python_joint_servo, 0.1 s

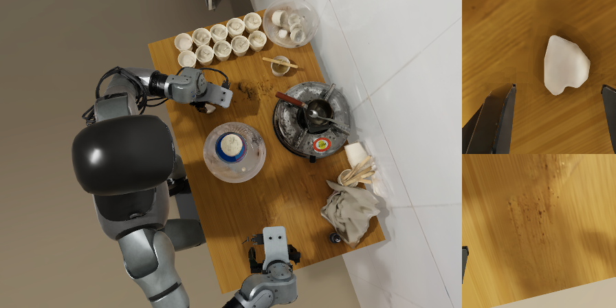R joints -35 -80 24 -14 19 32 71, 240 -217 157, 6 33 -94, 98 -22 -2, 80. L joints -14 46 -14 -27 10 90 -52, 184 224 36, 12 -9 -99, -54 -84 1, 45. Camera 176 -114 1044, 4 17 -99, 96 -27 -1
right.servo_j([-0.609, -1.394, 0.420, -0.239, 0.329, 0.557, 1.245])
right.gripper.move(0.080)
left.servo_j([-0.245, 0.806, -0.237, -0.472, 0.169, 1.575, -0.901])
left.gripper.move(0.045)

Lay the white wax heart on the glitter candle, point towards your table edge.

right.gripper.move(0.081)
left.servo_j([-0.238, 0.779, -0.247, -0.497, 0.179, 1.582, -0.883])
left.gripper.move(0.044)
